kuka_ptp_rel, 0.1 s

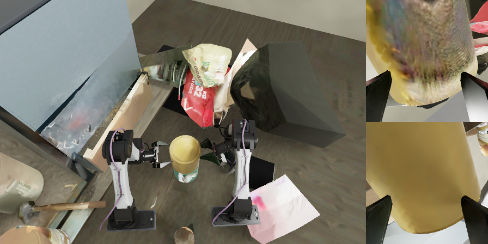R joints -8 156 90 -66 -59 69, 336 -111 328, -22 90 -38, -91 -6 40, 87. L joints 0 135 45 28 61 -98, 330 64 341, 22 -87 -43, 93 7 35, 87. Camera -100 -9 1383, 52 -1 -86, -4 -100 -2

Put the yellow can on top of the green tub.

R: PTP_REL {A1 -0.35, A2 -0.35, A3 0.09, A4 -0.87, A5 0.29, A6 -0.53}
L: PTP_REL {A1 0.81, A2 -0.97, A3 -0.14, A4 -1.80, A5 0.76, A6 0.90}
